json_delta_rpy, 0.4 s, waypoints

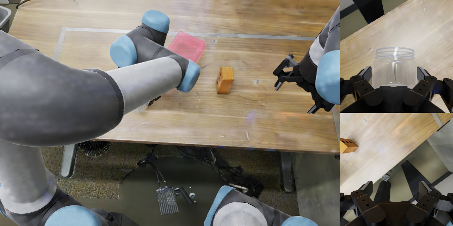R 323 -249 302, -5 1 -100, -66 -75 3, 85. L 443 161 53, -31 21 -93, 57 82 0, 85. Camera -11 48 896, 42 0 -91, 4 -100 2

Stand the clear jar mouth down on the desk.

{"left": {"position": {"x": 4.5, "y": -5.2, "z": -7.3}, "rotation": {"roll": 13.7, "pitch": 18.4, "yaw": 2.3}}}
